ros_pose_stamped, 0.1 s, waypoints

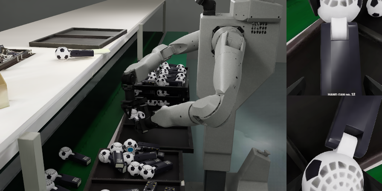R 498 66 124, -12 12 -98, 45 89 5, 65. L 429 152 90, 53 -62 -58, -76 -65 0, 74. Camera 195 1792 880, 13 -93 -34, -99 -14 0
right_pose: {position: {x: 0.4977, y: 0.0660, z: 0.1243}, orientation: {x: -0.226, y: -0.970, z: -0.046, w: 0.074}}
right_gripper: {position: 0.0652}
left_pose: {position: {x: 0.4290, y: 0.1517, z: 0.0901}, orientation: {x: 0.807, y: -0.374, z: 0.416, w: 0.191}}
left_gripper: {position: 0.0737}

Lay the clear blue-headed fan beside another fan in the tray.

right_pose: {position: {x: 0.4986, y: 0.0632, z: 0.1245}, orientation: {x: -0.229, y: -0.970, z: -0.052, w: 0.067}}
right_gripper: {position: 0.0249}
left_pose: {position: {x: 0.4157, y: 0.1666, z: 0.1049}, orientation: {x: 0.809, y: -0.373, z: 0.412, w: 0.192}}
left_gripper: {position: 0.0748}
